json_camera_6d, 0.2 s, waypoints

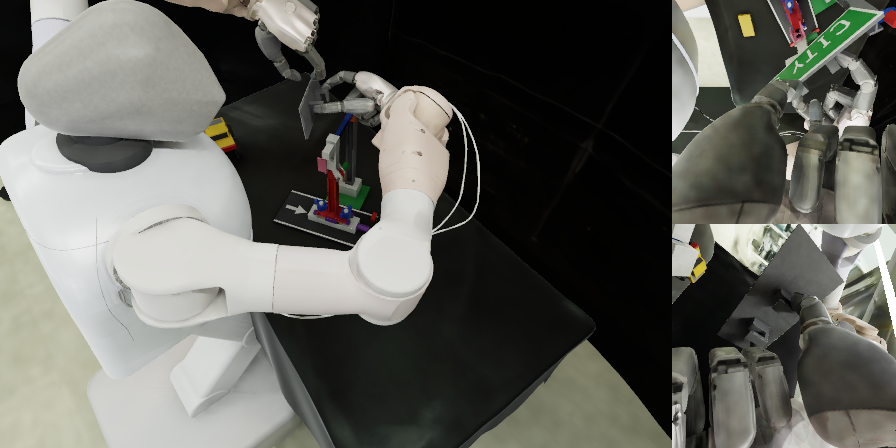R -25 -244 915, -90 18 38, -16 69 -70, 60, tips -54 -63 202, -51 -136 201, -22 -78 97, -3 -80 91, 16 -85 80. L -59 -282 869, 19 51 84, 98 -2 -20, 18, tips -41 83 193, -41 110 194, -25 78 97, -3 80 93, 15 86 83. Camera 950, -1 -61 -79
{"right": {"position": [-0.025, -0.244, 0.915], "rotation": [0.395, 0.696, 0.599, -0.158, 0.694, -0.703], "gripper": 0.060, "thumb": [-0.054, -0.063, 0.202], "index": [-0.051, -0.136, 0.201], "middle": [-0.022, -0.078, 0.097], "ring": [-0.003, -0.080, 0.091], "little": [0.016, -0.085, 0.080]}, "left": {"position": [-0.059, -0.282, 0.869], "rotation": [0.085, -0.860, 0.504, 0.978, -0.024, -0.205], "gripper": 0.018, "thumb": [-0.041, 0.083, 0.193], "index": [-0.041, 0.110, 0.194], "middle": [-0.025, 0.078, 0.097], "ring": [-0.003, 0.080, 0.093], "little": [0.015, 0.086, 0.083]}}

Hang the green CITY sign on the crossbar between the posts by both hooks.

{"right": {"position": [-0.025, -0.244, 0.915], "rotation": [0.395, 0.697, 0.598, -0.157, 0.693, -0.704], "gripper": 0.044, "thumb": [-0.054, -0.063, 0.202], "index": [-0.051, -0.136, 0.201], "middle": [-0.022, -0.078, 0.097], "ring": [-0.003, -0.080, 0.091], "little": [0.016, -0.085, 0.080]}, "left": {"position": [-0.058, -0.277, 0.877], "rotation": [0.086, -0.860, 0.503, 0.978, -0.022, -0.206], "gripper": 0.020, "thumb": [-0.041, 0.083, 0.193], "index": [-0.041, 0.110, 0.194], "middle": [-0.025, 0.078, 0.097], "ring": [-0.003, 0.080, 0.093], "little": [0.015, 0.086, 0.083]}}
